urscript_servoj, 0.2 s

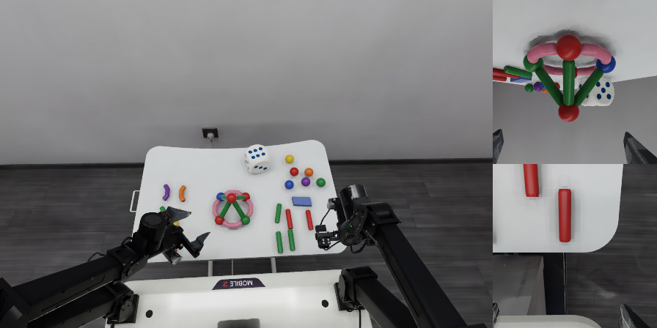R joints 5 50 33 -64 1 4, 138 -295 137, 13 -1 -99, 0 -100 1, 82. L joints -36 59 9 14 8 -171, 213 113 122, 54 -59 -60, 74 67 1, 82. Camera -101 -23 925, 54 -2 -84, -5 -100 -1
servoj([0.0924, 0.8726, 0.5844, -1.1243, 0.0230, 0.0727]) # right
rq_move(4) # right
servoj([-0.6269, 1.0233, 0.1605, 0.2385, 0.1443, -2.9866]) # left
rq_move(4) # left

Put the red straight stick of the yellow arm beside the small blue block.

rq_move(1) # right
servoj([-0.6256, 1.0256, 0.1641, 0.2247, 0.1459, -2.9878]) # left
rq_move(0) # left
